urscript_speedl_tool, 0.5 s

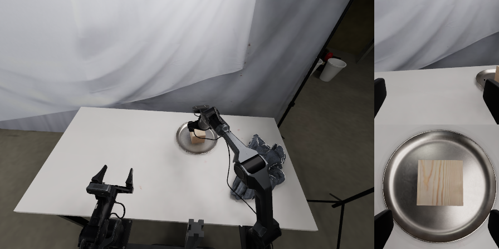R 99 719 591, -7 90 43, 99 1 15, 99. L -259 662 310, 9 -1 100, 99 6 -9, 100. Camera 894, 2 76 65, 100 -3 0

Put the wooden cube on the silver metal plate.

speedl(in_tool([0.000, 0.000, 0.001, 0.01, -0.01, 0.00]), a=5) # right
rq_move(0) # right
speedl(in_tool([0.000, 0.000, 0.000, 0.00, 0.00, 0.00]), a=5) # left
rq_move(0) # left
